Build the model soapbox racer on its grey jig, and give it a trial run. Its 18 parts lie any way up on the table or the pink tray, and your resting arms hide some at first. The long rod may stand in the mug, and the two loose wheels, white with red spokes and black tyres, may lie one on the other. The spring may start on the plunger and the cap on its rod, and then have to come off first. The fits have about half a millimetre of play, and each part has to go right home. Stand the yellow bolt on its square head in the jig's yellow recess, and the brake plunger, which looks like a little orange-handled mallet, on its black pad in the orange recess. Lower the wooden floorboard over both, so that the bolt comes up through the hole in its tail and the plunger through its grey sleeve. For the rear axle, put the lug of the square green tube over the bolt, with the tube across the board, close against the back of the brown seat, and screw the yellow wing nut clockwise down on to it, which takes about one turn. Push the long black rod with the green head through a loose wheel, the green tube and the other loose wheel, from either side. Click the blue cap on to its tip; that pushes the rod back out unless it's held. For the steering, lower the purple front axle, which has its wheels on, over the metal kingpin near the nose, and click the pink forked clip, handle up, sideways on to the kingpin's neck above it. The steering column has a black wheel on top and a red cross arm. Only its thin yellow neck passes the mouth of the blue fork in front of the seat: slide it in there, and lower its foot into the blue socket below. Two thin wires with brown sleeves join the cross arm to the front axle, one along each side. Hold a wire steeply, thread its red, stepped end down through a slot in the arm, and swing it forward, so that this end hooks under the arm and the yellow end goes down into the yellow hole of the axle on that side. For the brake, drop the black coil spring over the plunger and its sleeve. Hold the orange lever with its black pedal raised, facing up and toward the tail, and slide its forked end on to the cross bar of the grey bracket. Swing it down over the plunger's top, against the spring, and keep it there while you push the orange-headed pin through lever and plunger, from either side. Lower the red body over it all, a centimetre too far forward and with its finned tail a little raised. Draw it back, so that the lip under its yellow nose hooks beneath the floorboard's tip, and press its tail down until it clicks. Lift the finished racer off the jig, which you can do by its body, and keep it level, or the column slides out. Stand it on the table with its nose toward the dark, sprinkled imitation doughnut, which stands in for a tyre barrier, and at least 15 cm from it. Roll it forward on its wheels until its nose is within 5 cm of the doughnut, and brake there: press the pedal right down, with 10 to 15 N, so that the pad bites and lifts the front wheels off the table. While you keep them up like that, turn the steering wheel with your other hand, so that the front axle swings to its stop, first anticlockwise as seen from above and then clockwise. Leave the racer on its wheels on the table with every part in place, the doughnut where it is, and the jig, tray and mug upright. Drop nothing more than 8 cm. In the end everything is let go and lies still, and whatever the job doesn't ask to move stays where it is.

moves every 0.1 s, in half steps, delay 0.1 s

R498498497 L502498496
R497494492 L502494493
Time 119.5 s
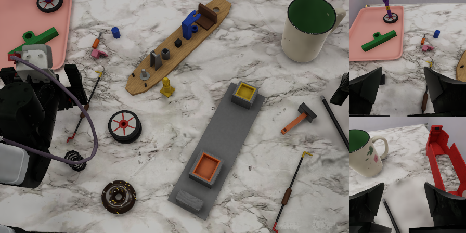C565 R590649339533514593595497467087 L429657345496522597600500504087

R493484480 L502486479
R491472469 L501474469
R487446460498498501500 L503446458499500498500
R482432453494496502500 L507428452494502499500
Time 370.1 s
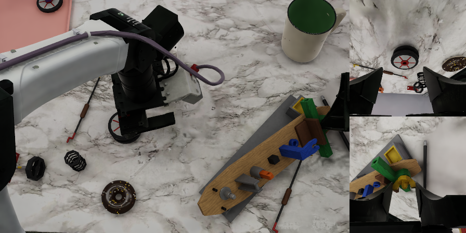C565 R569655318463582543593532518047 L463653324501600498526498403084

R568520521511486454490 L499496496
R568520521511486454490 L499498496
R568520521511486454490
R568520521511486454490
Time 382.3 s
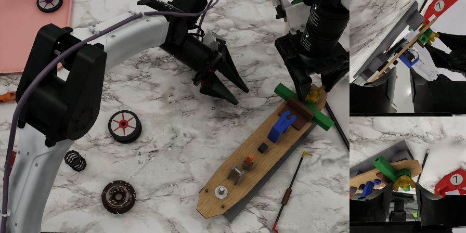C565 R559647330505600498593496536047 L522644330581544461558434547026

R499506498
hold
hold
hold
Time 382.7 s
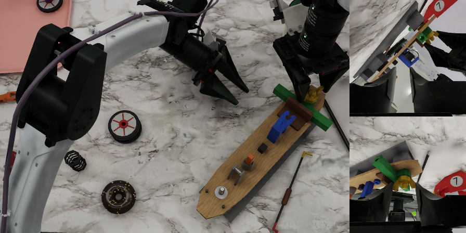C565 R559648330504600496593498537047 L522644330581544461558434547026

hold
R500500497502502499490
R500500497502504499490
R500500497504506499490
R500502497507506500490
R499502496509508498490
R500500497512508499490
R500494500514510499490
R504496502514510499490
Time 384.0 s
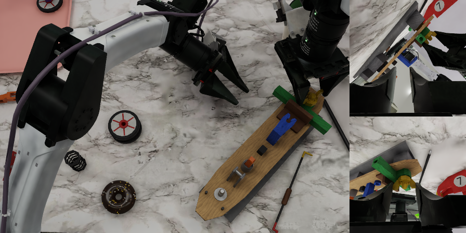C565 R559649329504600498594497533047 L522644330581544461558434547026

R504504502506514501490
R504506502506516501490
R504508502504516502490
R504510502503514500490
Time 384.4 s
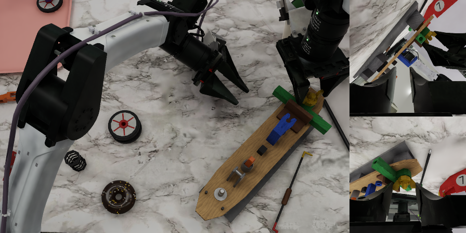C565 R559649329503600498596498529047 L522644330581544461558434547026

R504510502503514500490
R504512502504512499490
R504512502504510499490
R504512502504508499490
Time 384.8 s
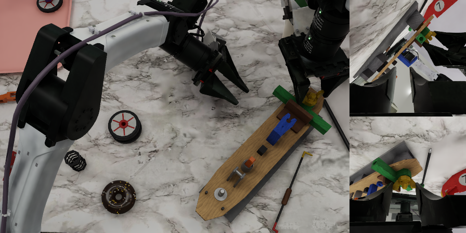C565 R559649329502600498597499525047 L522644330581544461558434547026

R504512502503506498490
R504512502503506498490
R503510500
R503510500
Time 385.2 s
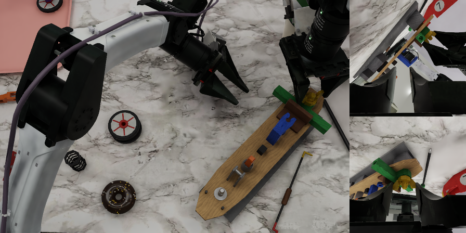C565 R559649329502600499597499523047 L522644330581544461558434547026

R503508500
hold
hold
L500494500500500500508
L500486500500500500508
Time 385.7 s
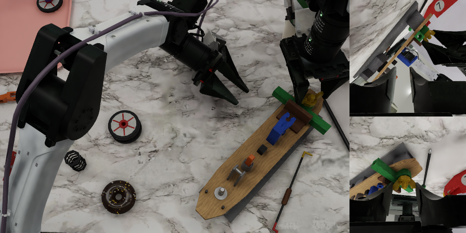C565 R559650329502600499598498521047 L522644330581544461558434547027

L500460500500500500515
L500436500500500500509
L498404494504500502515
L495380486507502502509
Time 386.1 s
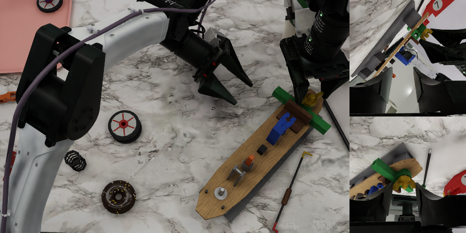C565 R559650329502600499598498521047 L522641331581544461558433546043

L490374467524510509516
L490368450541518511510
L488394424564530519516
L486428402579538528509
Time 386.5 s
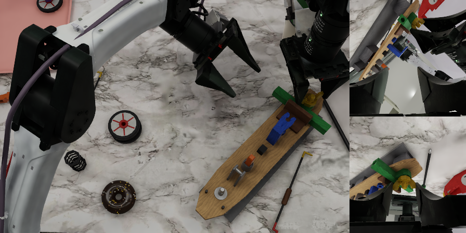C565 R559650329502600499598498521047 L523629329578551463562432538061

L481462392589544535515
L476484395597546539509
L466500403600544542515
L463506415603542543509
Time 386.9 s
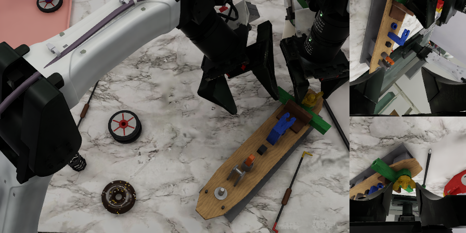C565 R559650329502600499598498521047 L524622311562573473575434495078

L463506425606542540507
L469502436609542538500
L474512452603536530500
L479524468595532526500
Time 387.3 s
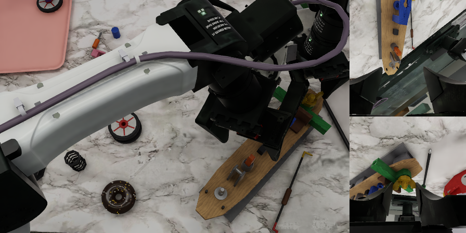C565 R559650329502600499598498521047 L520626292542591497578462451086

L482550493576520518500
L488568511561512511500
L495572526542504503500
L501564532532500496500
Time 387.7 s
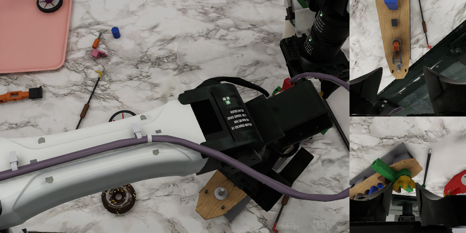C565 R559650329502600499598498521047 L516638284530594518572490431086

L511534532523498490500
L514518525518498487500
L512504519514500489500
L506500515512500493500
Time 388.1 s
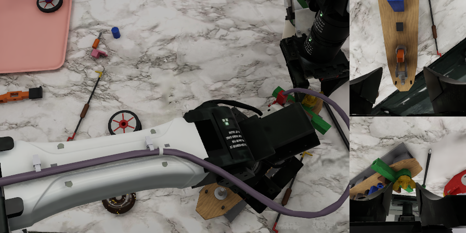C565 R559650329502600499598498521047 L516646286531592525572494431086

L501494512511500494500
L498494511509498496500
L497494510510498497500
L494494509509498498500
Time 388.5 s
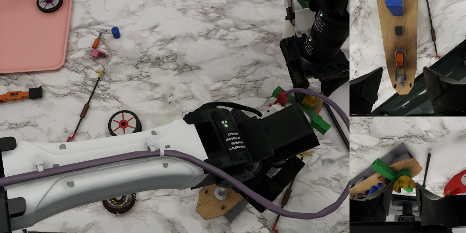C565 R559650329502600499598498521047 L517647287533591526572494431086

L496494508509500498500
L498488504505500496500
L501486502
L503488500
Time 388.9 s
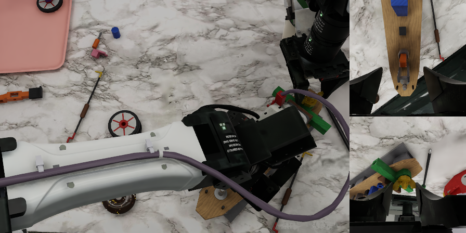C565 R559650329502600499598498521047 L516647288532590529572496431086

L502494499
hold
L499504498
L499504498
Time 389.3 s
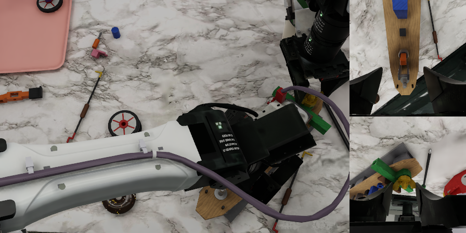C565 R559650329502600499598498521047 L517646288534589530572495431086

L499504498
L499504498
L499504498
L499504498
L499504498
L499504498
L500508497
L500510497
L500518497
L500526497
L502536499
L506538501
L508536501
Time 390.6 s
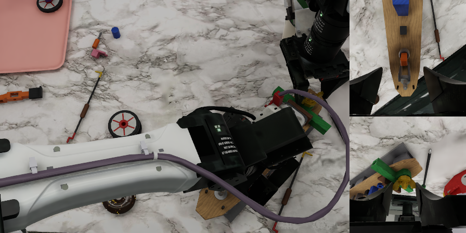C565 R559650329502600499598498521047 L516648288533590529572496431086

L510534503
L510536503
L507538502
L504536502
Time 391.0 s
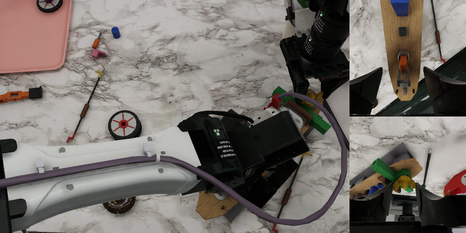C565 R559650329502600499598498521047 L516650288534589530572495431086

L504534502
L504534502
L504532502
L502530503
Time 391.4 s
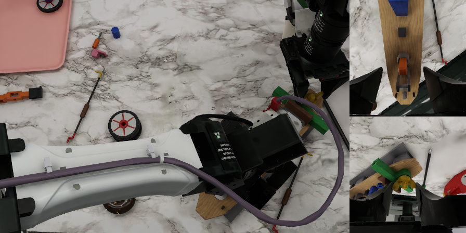C565 R559650329502600499598498521047 L517653288534589530572495431086

L502526503
L504522502
L501522502
L501522502
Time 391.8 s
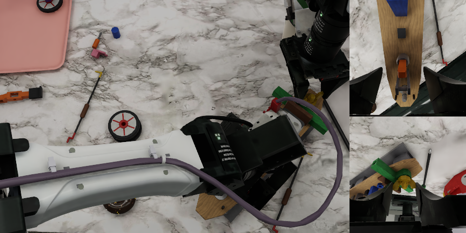C565 R559650329502600499598498521047 L517654288535589530572495431086

L501522502
L498520501
L498512501
hold
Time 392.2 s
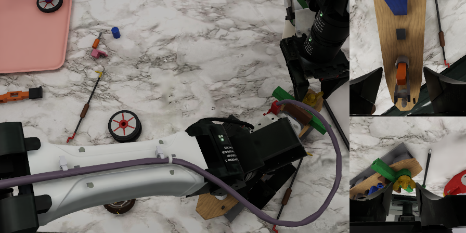C565 R559650329502600499598498521047 L517656288533590529572496431086

L503496500
L503496500
hold
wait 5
L500498500500500500471
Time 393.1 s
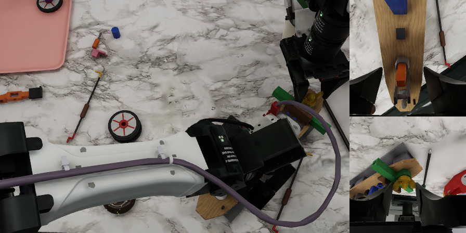C565 R559650329502600499598498521047 L517656288533590529572496431086

L500498500500500500471
L500498500500500500479
L500498500500500500489
L500498500500500500488
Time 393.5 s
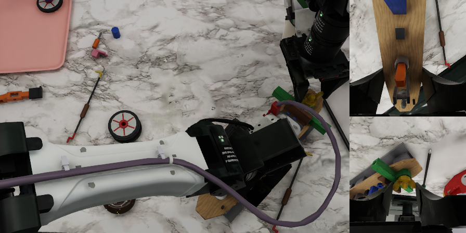C565 R559650329502600499598498521047 L517656288533590529572496431070

L500498500500500500488
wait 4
L502498499
L502496496
R500500500501498502490 L504496495
R501500502 L505494496500498503490
L505494496
R500500503500496503490 L505494496
L505496496
R497500502 L506496498501496502490
R497500502 L508498497
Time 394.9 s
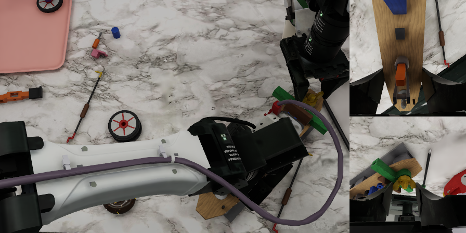C565 R559650329502600499598498522047 L517656288532590529572496431070

R497502502501494502490 L506500498502496499490
R497502502 L504502499
R495502504 L504502499505498496490
R497502502503496500490 L503504500505498496490
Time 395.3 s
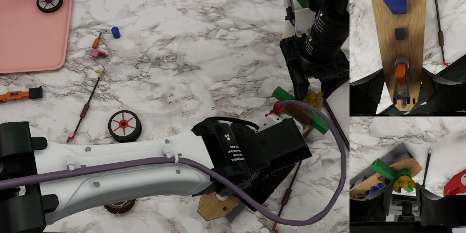C565 R559650329502600499598498522047 L518656287531591528573496432070

R497502502 L504506502506498495490
R497502502504496499490 L504508502506498495490
R498502501506496498490 L504510502508498494490
R498502501506498498490 L503514500508498494490
R498502501506498495490 L504514502510498493490
R498502501509498496490 L502514503510500493490
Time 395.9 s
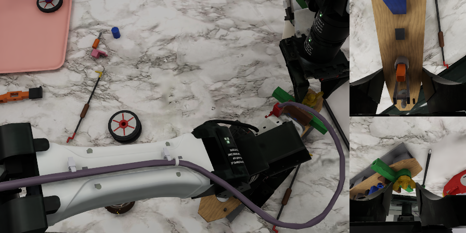C565 R559650329502600500597498523047 L518657287532590529573496432070

R498502501509500496490 L502514503508500491490
R498502501509500496490 L502512503508500491490
R498502501509502496490 L502510503508500491490
R498502501508502497490 L502506503508500491490
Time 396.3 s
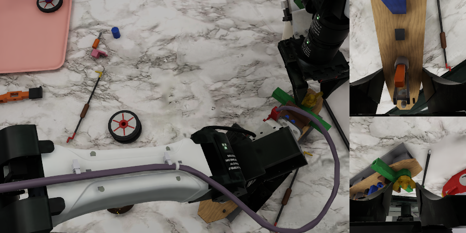C565 R559650329504600502597496524047 L518660287533589531573497432070

R498502501508502497490 L502502503508500491490
R498502501506502498490 L502500503507500492490
R498502501506504498490 L502500503507500492490
R500502500504504499490 L502500503507500492490
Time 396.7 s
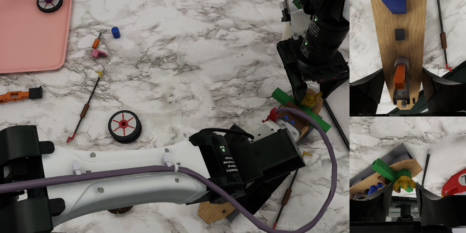C565 R559651329505600503597494525047 L518660287534589532573496432070

R500502500504504499490 L502500503507500492490
L502500503506500495490
hold
hold
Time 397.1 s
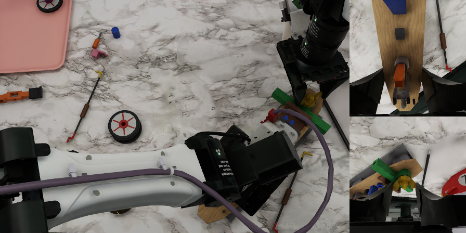C565 R559651329505600503597494525047 L518660287536587533573496432070

hold
hold
R503502500504510499490
R504502502503518500490
R505502504503534500490
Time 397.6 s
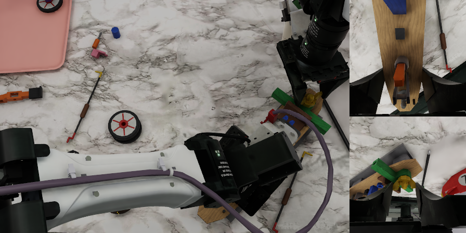C565 R559651329505600503597494524047 L518660287536587534573496432070

R504502502501546502490
R504502502501564502490
R505502504500576503490
R507502502500580503490
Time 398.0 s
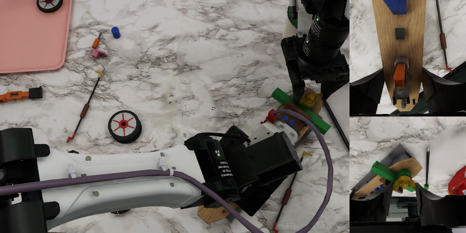C565 R559651329506600502599493508047 L518660287536587534573496432070

R507502502500580503490
R506502501500572503490
R506502501501564502490
R504502499501558502490
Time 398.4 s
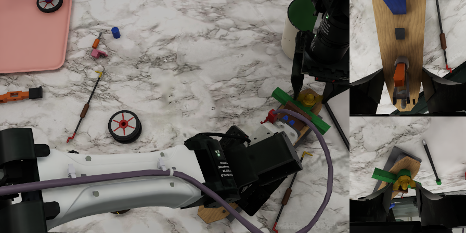C565 R559651329506600500597494477047 L518660287536587534573496432070

R504502499501556502490
R504502499501554502490
R504502499501552502490
R504502499501546502490
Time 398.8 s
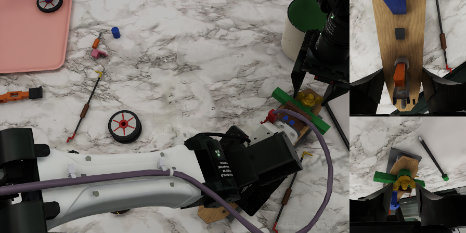C565 R559651329506600498592494461047 L518660287536587534573496432070

R504502499503542500490
R503502500502532499490
R503502500502528499490
R503502500502524499490
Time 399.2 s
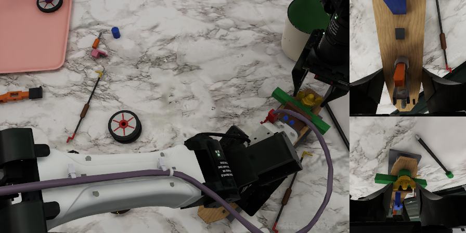C565 R559651329506600498588494452047 L518660287536587534573496432070

R503502500502522499490
R503502500502522499490
R503502500502522499490
R503502500502522499490
R503502500502522499490
R503502500502522499490
R503502500502522499490
R503502500502522499490
R503502500502522499490
R503502500502522499490
R500502500502520499490
R497502500502516499490 L500500503
R494502502502512499490 L497500502500498500490
R491502504502506499490 L495500504500496500490
R486502505502504499490 L491500504
R483502508502502499490 L486502505500492500490
R476500511502498499490 L482502506500490500490
R466500515 L476500505500488500490
R456500518503494500490 L469500506500486500490
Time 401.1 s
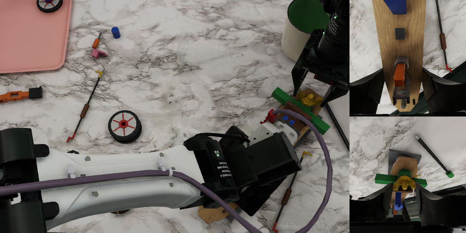C565 R559651329507600497587493452047 L518660287537587534573496432070

R446500521504492502490 L462502506498482501490
R434500525505490504490 L455502507500480503490
R422500526505488506490 L446502505498478507490
R411500528504486509490 L438502501496478508490
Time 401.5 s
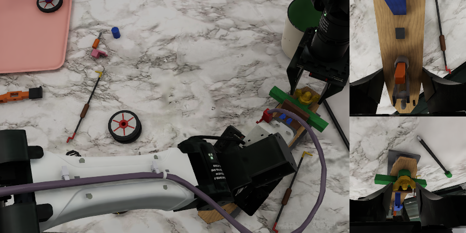C565 R557651330511599497589489456047 L518660287539585536575494434070

R405500527504488512490 L431504502496478511490
R399500526504488515490 L423504501495476514490
R394500525503488518490 L417504500494476515490
R391500522504490519490 L416506498495478516490
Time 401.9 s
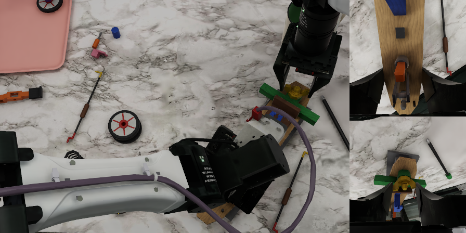C565 R552651334516599498592485463048 L516661288539583540579492439070

R390500520503490520490 L413506498493478518490
R392500519504492522490 L415506497493478518490
R396500518504492522490 L418504497492480519490
R405500514502496523490 L422506496492482519490
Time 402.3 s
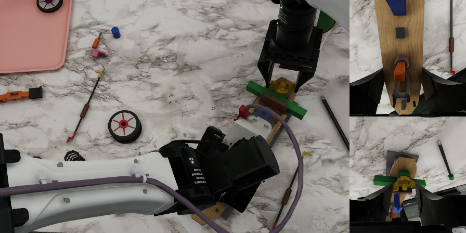C565 R546651336517598498594483470048 L513661288537582543583491445070

R408500512504498525490 L424504495492484519490
R408500512504498525490 L424504495492484519490
R410500510504498525490 L424504495492484519490
R408498512504498525490 L424504495492484519490
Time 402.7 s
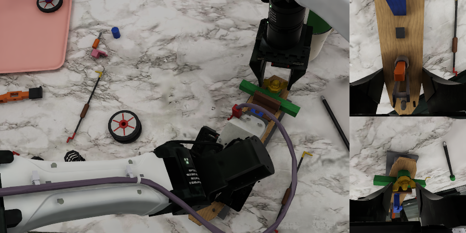C565 R543651337518598499595482473048 L511661288536582544584491447070

R410500510504498525490 L425504494492484519490
R414500510504500525490 L428504494492486519490
R416500508504500525490 L430504493492486519490
R418500507504502525490 L430506493492486519490
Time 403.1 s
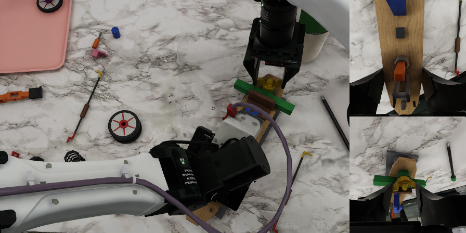C565 R541651338518598499595482475048 L510661288535582544585491449070

R420500508504502525490 L430504493492486519490
R420500508504502525490 L432504493490488520490
R424500505504502525490 L432506493490488520490
R425500507504502525490 L434504492490488520490
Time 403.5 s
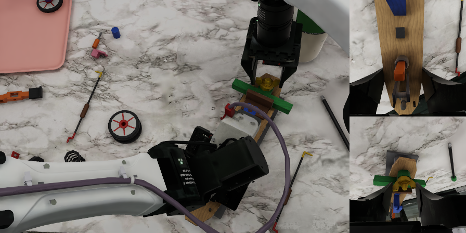C565 R540651339518598499595482476048 L509661288535582545586491450070

R426500505505504526490 L434504492490488520490
R426500505504504525490 L437506493492488519490
R431500505504504525490 L441506492492490519490
R435500504502504523490 L448508491492490516490
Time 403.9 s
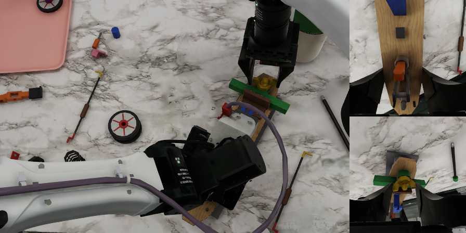C565 R538651339517599499596483476048 L507660288534583545586492450070

R442500503502504523490 L457508493491490514490
R448498504503504520490 L462512493492490513490
R451500505502504519490 L468512494494492512490
R455500504503504518490 L472514493493492510490
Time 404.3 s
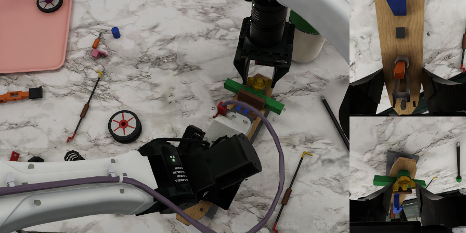C565 R535651339514599500596486477048 L505659288532584544587493450070

R460500503502504516490 L475514494494492509490
R464500505502506516490 L478514494494492509490
R465500504501506514490 L481514494496494508490
R468500504501506514490 L482512496496494508490
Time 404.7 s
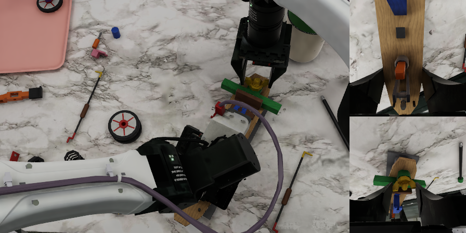C565 R534651339514599500596487477048 L504659288530585544587494452070

R468498504501506514490 L484512495496494508490
R470498503501506514490 L484512495496496508490
R471500505501506514490 L485512496498496507490
R471500505501506514490 L485512496498496507490
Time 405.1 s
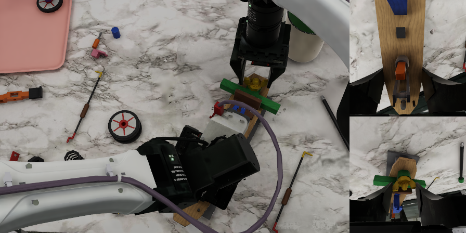C565 R533651339513599500597487477048 L504659288530585544588494452070

R471498505501506514490 L485512496498496507490
R472498503501506514490 L485512496498496507490
R472498503501506514490 L485512496498496507490
R472498503501506514490 L485512496498496507490
R472498503501506514490 L485512496498496507490
R472498503501506514490 L485512496498496507490
R472498503501506514490 L485512496498496507490
R474500505500506513490 L488512497498498507490
R475500504500506513490 L489512496496498505490
R482500503500506510490 L492512496
R488500504500504507490 L496512495500500503490
R492500503501504504490 L498512494
R497502502 L499512496
R500502503500502503490 L499512496
R501502502 L499512496500500500490
L499512496
L499512496
L499510496
L499510496
L499510496
L499510496
L499510496498500501517
L499510496498502501517
L500510497501506502515
